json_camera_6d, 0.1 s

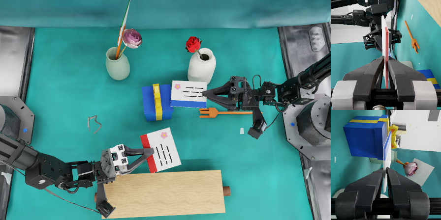R 117 -43 778, -99 -1 16, -15 -33 -93, 2. L -41 108 691, 95 -22 23, -14 35 92, 2. Camera 827, 2 -33 -94
{"right": {"position": [0.117, -0.043, 0.778], "rotation": [-0.063, 0.943, -0.328, -0.146, -0.334, -0.931], "gripper": 0.002}, "left": {"position": [-0.041, 0.108, 0.691], "rotation": [0.286, 0.909, -0.305, -0.139, 0.354, 0.925], "gripper": 0.002}}

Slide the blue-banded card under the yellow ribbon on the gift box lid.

{"right": {"position": [0.111, -0.041, 0.784], "rotation": [-0.055, 0.942, -0.331, -0.148, -0.335, -0.930], "gripper": 0.000}, "left": {"position": [-0.041, 0.108, 0.691], "rotation": [0.286, 0.909, -0.304, -0.141, 0.354, 0.925], "gripper": 0.000}}
